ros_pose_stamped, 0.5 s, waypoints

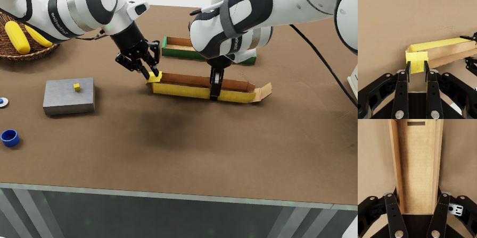R 502 -129 9, 0 0 -100, -99 10 0, 54. L 515 55 54, -6 -46 -89, -9 -88 47, 28. Camera -246 -17 721, 66 -1 -75, 3 -100 4
right_pose: {position: {x: 0.5016, y: -0.1289, z: 0.0092}, orientation: {x: 0.670, y: -0.742, z: -0.002, w: 0.001}}
right_gripper: {position: 0.0543}
left_pose: {position: {x: 0.5153, y: 0.0548, z: 0.0536}, orientation: {x: 0.970, y: -0.049, z: -0.018, w: 0.239}}
left_gripper: {position: 0.0276}

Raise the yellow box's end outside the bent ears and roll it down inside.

right_pose: {position: {x: 0.5016, y: -0.1289, z: 0.0099}, orientation: {x: 0.673, y: -0.740, z: -0.001, w: 0.000}}
right_gripper: {position: 0.0693}
left_pose: {position: {x: 0.5162, y: 0.0365, z: 0.0266}, orientation: {x: 0.995, y: -0.050, z: -0.003, w: 0.091}}
left_gripper: {position: 0.0221}
